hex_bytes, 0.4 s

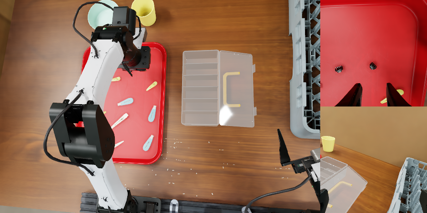R 201 663 77, -29 2 96, 93 -22 29, 94. L -216 804 304, 1 100 9, 100 -1 -8, 27. Camera 869, -18 96 20, 98 18 0

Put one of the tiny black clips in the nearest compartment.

8008008008008008000008087FD80A800800800B78
